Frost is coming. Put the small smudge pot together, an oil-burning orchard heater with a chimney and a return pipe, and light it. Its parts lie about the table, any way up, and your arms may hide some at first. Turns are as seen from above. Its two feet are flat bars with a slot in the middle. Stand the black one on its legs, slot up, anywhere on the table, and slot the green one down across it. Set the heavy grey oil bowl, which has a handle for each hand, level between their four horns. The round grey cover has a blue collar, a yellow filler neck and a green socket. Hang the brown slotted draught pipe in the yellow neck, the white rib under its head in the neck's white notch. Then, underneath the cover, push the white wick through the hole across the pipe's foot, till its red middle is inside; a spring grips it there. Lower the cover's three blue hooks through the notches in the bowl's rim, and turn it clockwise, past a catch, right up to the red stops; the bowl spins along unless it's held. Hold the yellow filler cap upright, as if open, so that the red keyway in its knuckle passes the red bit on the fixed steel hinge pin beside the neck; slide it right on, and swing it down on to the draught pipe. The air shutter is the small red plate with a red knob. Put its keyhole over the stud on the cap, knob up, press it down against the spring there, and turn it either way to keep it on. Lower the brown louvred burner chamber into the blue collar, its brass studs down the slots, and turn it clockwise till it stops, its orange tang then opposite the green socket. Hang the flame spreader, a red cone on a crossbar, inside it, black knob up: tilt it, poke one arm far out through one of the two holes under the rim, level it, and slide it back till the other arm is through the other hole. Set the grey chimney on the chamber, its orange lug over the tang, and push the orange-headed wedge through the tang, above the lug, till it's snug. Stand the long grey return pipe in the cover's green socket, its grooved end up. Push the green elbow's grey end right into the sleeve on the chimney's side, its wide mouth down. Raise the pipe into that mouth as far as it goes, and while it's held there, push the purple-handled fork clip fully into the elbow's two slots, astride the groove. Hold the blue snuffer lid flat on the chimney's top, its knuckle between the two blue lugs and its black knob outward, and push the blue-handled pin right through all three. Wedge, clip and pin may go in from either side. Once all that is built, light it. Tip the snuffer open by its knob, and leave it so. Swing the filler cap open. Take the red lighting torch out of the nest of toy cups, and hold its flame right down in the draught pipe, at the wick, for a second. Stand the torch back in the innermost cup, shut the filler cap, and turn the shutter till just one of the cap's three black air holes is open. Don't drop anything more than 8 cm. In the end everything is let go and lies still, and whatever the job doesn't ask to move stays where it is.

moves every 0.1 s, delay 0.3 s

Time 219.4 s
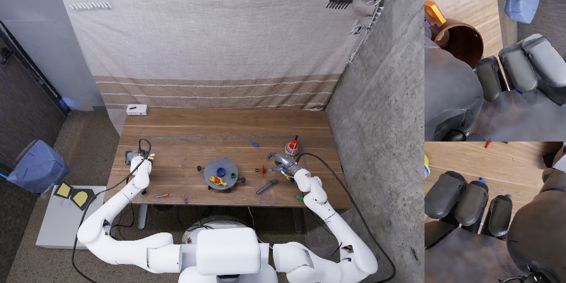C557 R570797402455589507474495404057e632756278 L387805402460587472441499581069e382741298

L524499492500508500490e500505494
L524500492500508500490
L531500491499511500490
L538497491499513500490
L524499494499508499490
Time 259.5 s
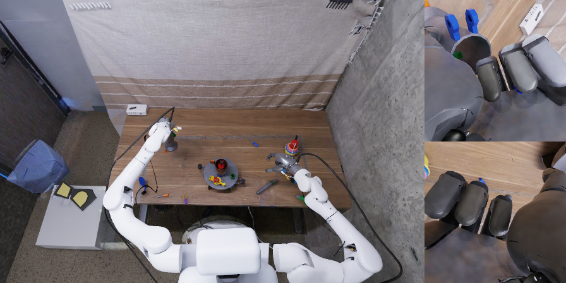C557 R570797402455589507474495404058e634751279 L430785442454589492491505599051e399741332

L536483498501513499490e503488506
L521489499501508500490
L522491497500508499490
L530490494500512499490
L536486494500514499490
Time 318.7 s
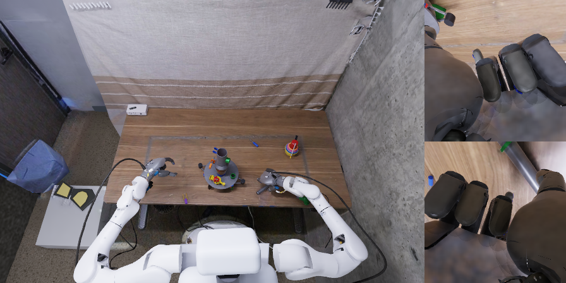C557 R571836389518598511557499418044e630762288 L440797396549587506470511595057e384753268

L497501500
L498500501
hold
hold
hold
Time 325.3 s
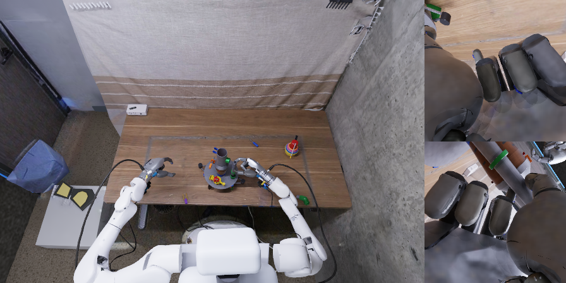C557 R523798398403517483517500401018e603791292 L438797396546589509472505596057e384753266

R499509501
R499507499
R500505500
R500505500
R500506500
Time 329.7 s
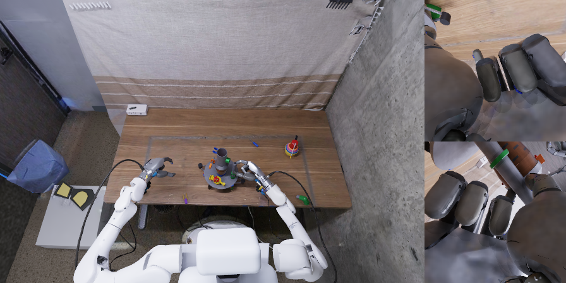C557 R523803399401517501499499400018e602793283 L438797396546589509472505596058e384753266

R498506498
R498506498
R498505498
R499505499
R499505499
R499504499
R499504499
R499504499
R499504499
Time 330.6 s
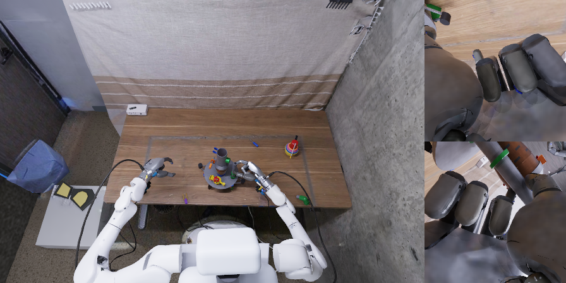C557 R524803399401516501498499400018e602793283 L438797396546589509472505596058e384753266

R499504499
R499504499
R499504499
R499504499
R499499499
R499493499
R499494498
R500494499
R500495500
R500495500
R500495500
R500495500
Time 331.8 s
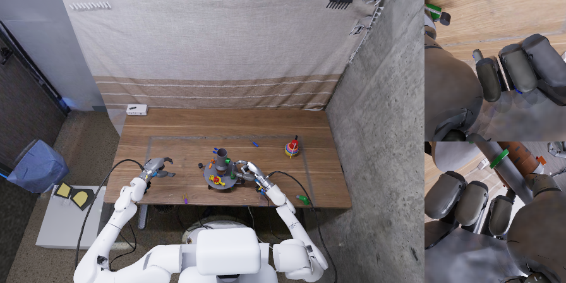C557 R523803399402518501498498400018e602793282 L438797396546589509472505596058e384753266

R500495500
R500495500
R501497500
R502498501
R502499501
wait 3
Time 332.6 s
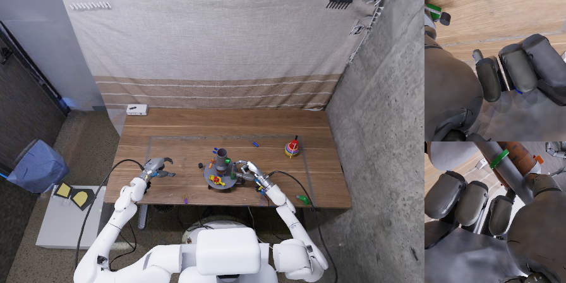C557 R523802398402517501499498400018e603793283 L438797396546589509472505596058e384753266

R499500500501495499490
R499500500501490499490
R500499502501494499490
R500500502
R499502500
R499504499
R499505500
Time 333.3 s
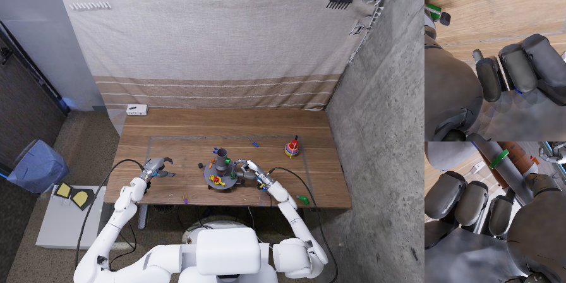C557 R523801398402518493507500400018e603792287 L438797396546589509472505596058e384753266

R499505500
R499505500
R499507500
R499505501
R499503501
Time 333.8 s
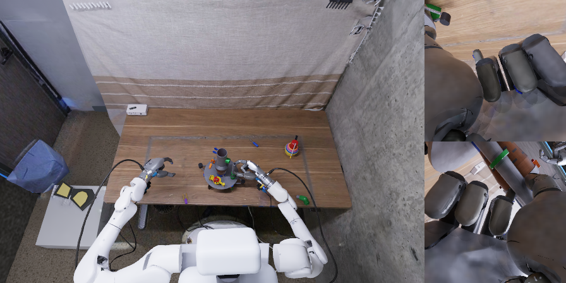C557 R523803398402518493507500400018e603792288 L438797396546589509472505596058e384753266

hold
hold
hold
hold
R500504500
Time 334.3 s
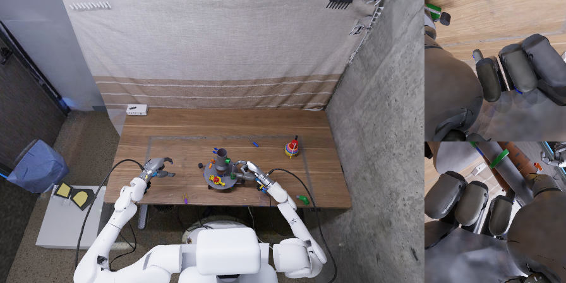C557 R523805398402518493507499400018e602793288 L438797396546589509472505596058e384753266

R500508500
R500511500
R500510500
R500509500
R500506500
R500506500
R500506500
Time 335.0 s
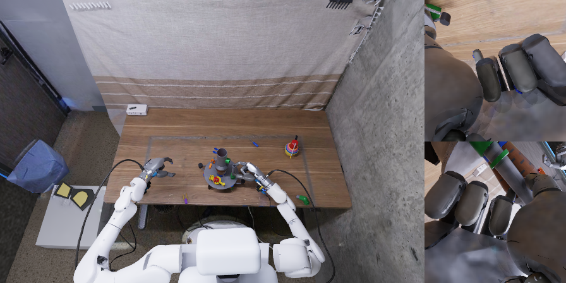C557 R523809398402518493507500400018e601793289 L438797396546589509472505596058e384753266

R500505500
R500503500
R500503500
R500502500500500500525
R500501500500500500525
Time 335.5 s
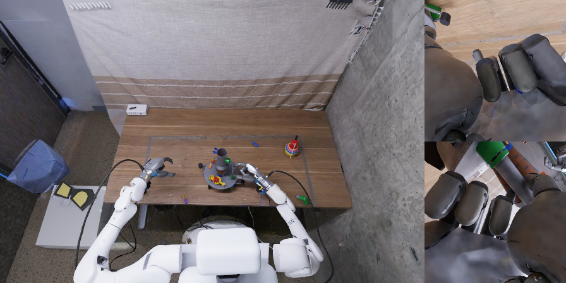C557 R523811398402518493507500400018e600794290 L438797396546589509472505596058e384753266

R499501500500500500519
hold
hold
hold
hold
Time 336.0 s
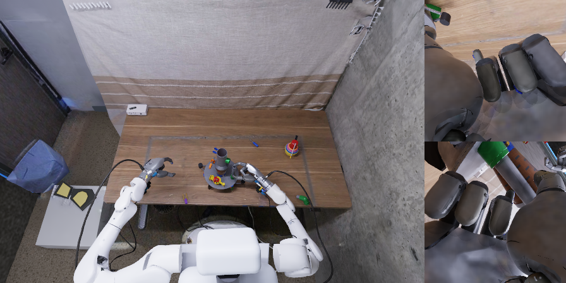C557 R523812398402518493507500400038e600794290 L438797396546589509472505596058e384753266

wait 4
R515497500
R529494501
R539499499499503496500
R539504494498505493500
R533504492497505493500
R532504490497505492506
R533505488497506491506
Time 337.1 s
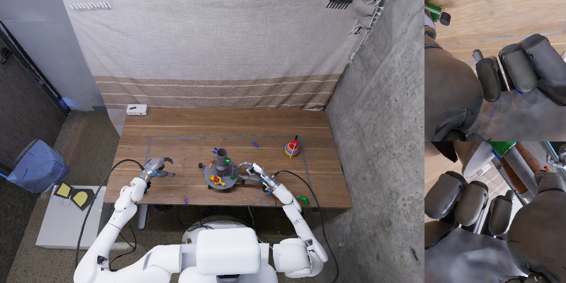C557 R533811398402521495505499400038e604791288 L438797396546589509472505596058e384753266

R535507487497507490500
R523505491498505493500
R523505491498505493500
R529506488497506491500
R535507487496507490500
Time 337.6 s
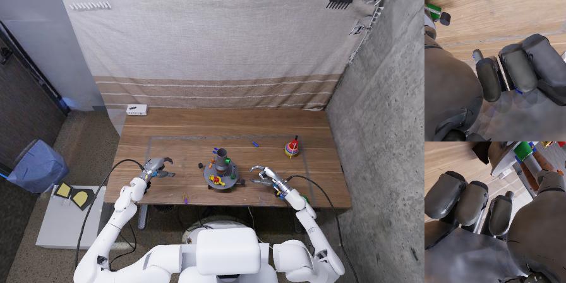C557 R549814394406535503494494400043e615783276 L438797396546589509472505596058e384753266

R523504491498504494500
R523504491498504493505
R530506489497506491505
R535507487497507490500
R523504491498504493500
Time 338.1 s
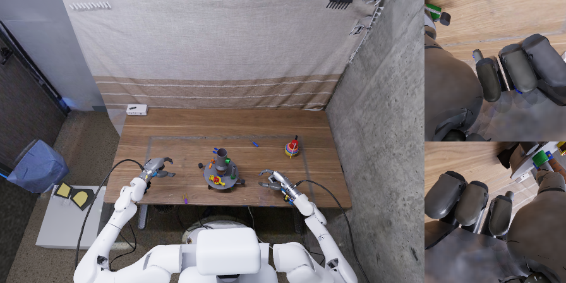C557 R562817389412547510484491402044e621776266 L438797396546589509472505596058e384753266

R523504492498504493500
R529505490497506491500
R534507488496507490500
R522503491498504494500
R523503492498505494500
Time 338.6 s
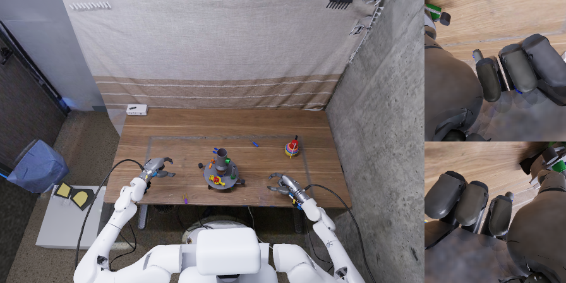C557 R576820385421560516473490404046e624768258 L438797396546589509472505596058e384753266

R529505490497506491500
R534506488497507490500
R523503492499505494500
R523504492498505494500
R529505490497506491500
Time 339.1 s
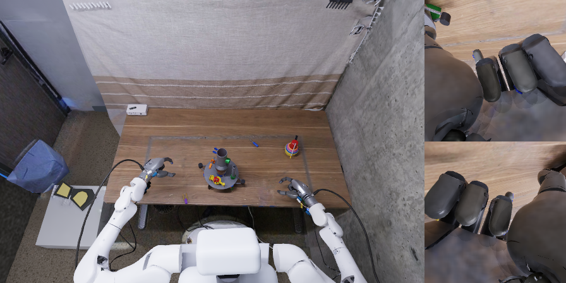C557 R590824380433571520462490408047e624762250 L438797396546589509472505596058e384753266

R534506488497507490500
R522503492498505494500e495498489
R522503492498505494500e495499490
R528504490497506492500
R532505489497507491500
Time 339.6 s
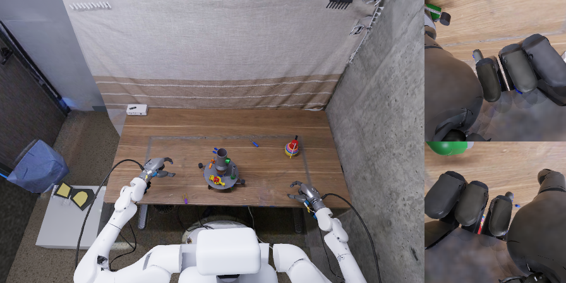C557 R604827376446581524452493413047e624758244 L438797396546589509472505596058e384753266

R522504492498504494500
R517503494498503495500
R518503494498504495500
R516503494499504495500
R513502495499503496500
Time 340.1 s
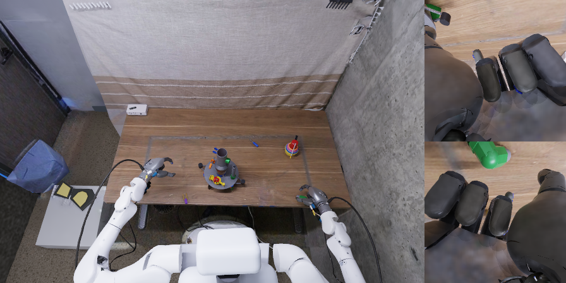C557 R617830372459588524444496418047e622757239 L438797396546589509472505596058e384753266

R510502496499502497500
R508501497499502498500e497503497
R507501497499502498500e496503497
R507500498
R507499499500501498500
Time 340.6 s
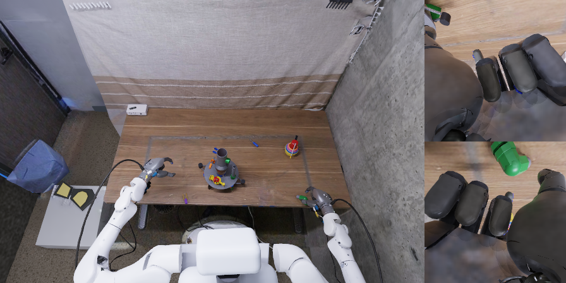C557 R623831369466591524439499421047e622755238 L438797396546589509472505596058e384753266

R508501498499502498500
R505501498
hold
hold
hold
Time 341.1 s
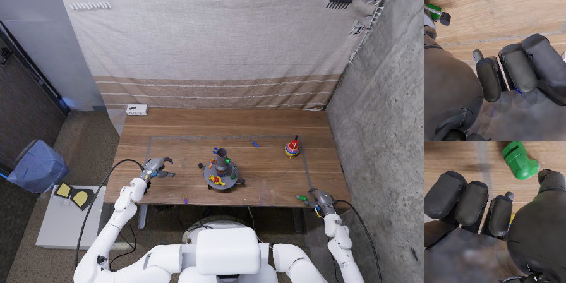C557 R627832368470592524437500422047e621756237 L438797396546589509472505596058e384753266

hold
R498509503
R495519505
R493522506500500499494
R493520505500500499494
R494515504500500500495
R495512503
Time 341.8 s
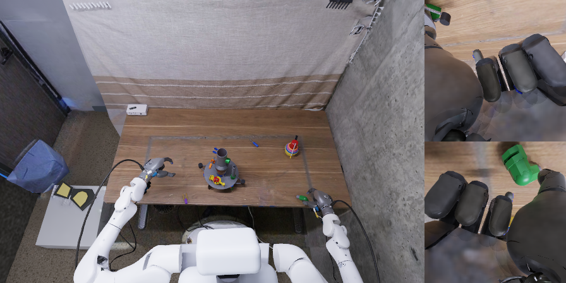C557 R626836369471592525436500423046e621758238 L438797396546589509472505596058e384753266

R497507503500500500461
R499503502500500500462
R500500501500500500479
R500500500500500500479
R500501501500500500479
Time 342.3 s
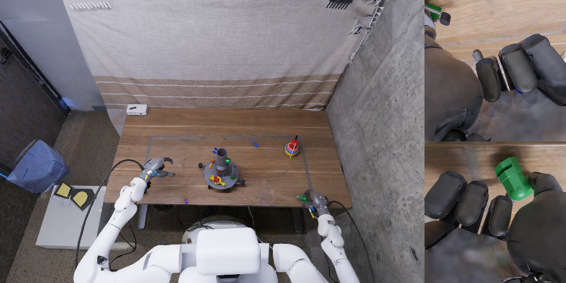C557 R624842371471592525436501423025e621761241 L438797396546589509472505596058e384753266

R500488501
R500476500
R500479502
R500491501
hold
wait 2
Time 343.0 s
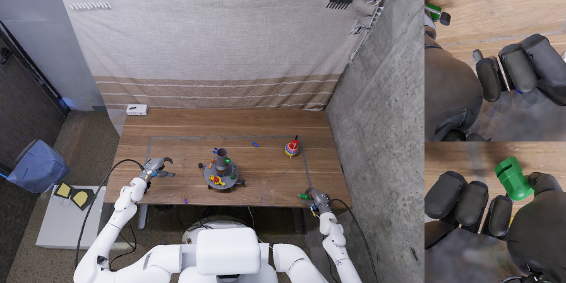C557 R624836371471593525436501423025e621759239 L438797396546589509472505596058e384753266

hold
R487492504501499503490
R475485508502498505490
R468481510504497505490
R468481511504497505490
R468482510504497505490
R467482510504497505490
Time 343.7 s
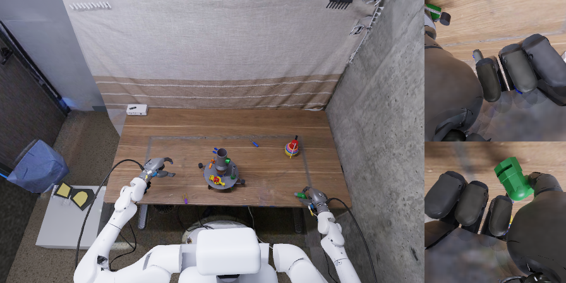C557 R618833372467591526438499422025e621759239 L438797396546589509472505596058e384753266

R467483510503497505490
R467482510503497505490e493512501
R467482510504497506490e492513501
R466481511504497506490
R467482510504497505490
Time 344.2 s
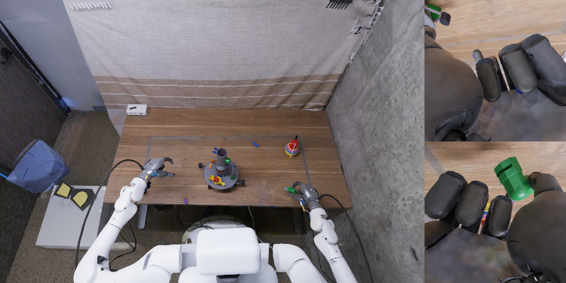C557 R602824376458586529441498419025e620761239 L438797396546589509472505596058e384753266

R466482510504497505490
R466482510503497506490
R467482510503497506490
R467481510504497505490
R466482510504497505490e494515508
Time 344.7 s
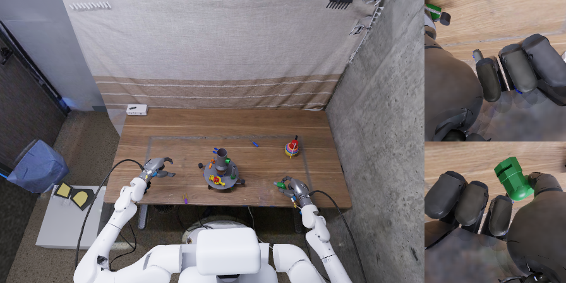C557 R586815381448580531445497416025e617766241 L438797396546589509472505596058e384753266

R465482510504497505490e493516510
R466481510504497506490
R466481510504497506490
R467482510503497505490
R466482510503497505490
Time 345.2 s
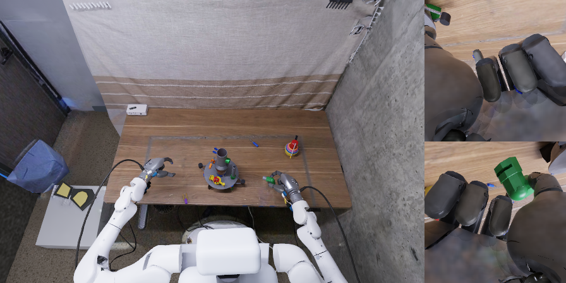C557 R570807385439572533449497414025e615772245 L438797396546589509472505596058e384753266

R466481510504496505490
R465481509504496506490
R466482509504497506490e491517516
R466482509504497505490e490517518
R466482509503497505490
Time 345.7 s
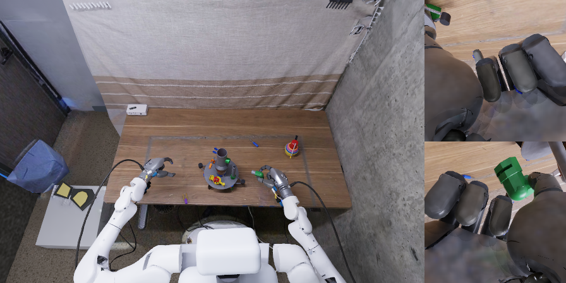C557 R554798389431564534454497411025e614778252 L438797396546589509472505596058e384753266

R468482509503497505490
R478487506503498504490
R483490505502498503490
R484492504502499503490
R484491504502499502490
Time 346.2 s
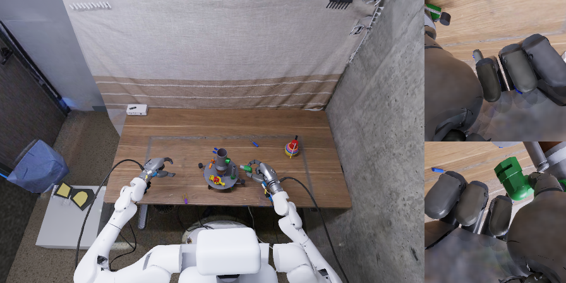C557 R539790393425556534458498409025e610785260 L438797396546589509472505596058e384753266

R486493503501499502490
R489493503
R491494503501499501490
R492494502502499501490
R493496502501499502490
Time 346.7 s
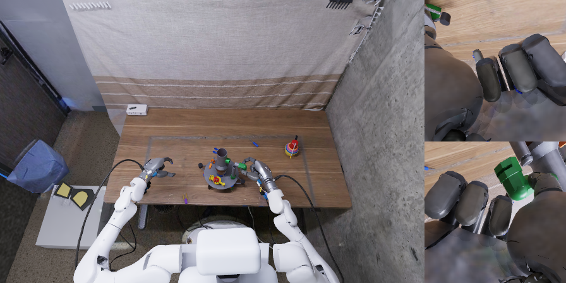C557 R533786395422553533459498409025e608788265 L438797396546589509472505596058e384753266

R493497502
R493496503501499501490
R495497502
R498498501
hold
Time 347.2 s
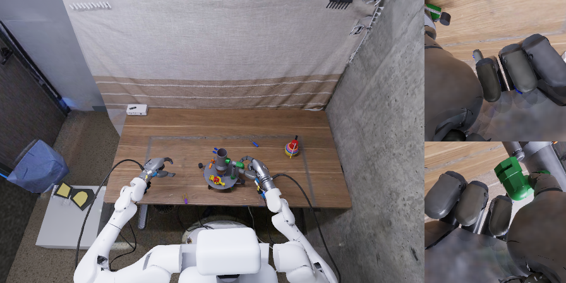C557 R529784396420551533461498408025e607789267 L438797396546589509472505596058e384753266

hold
R497500501501501499490
R494501502502502499490
R492501502
R492501502
R494500503
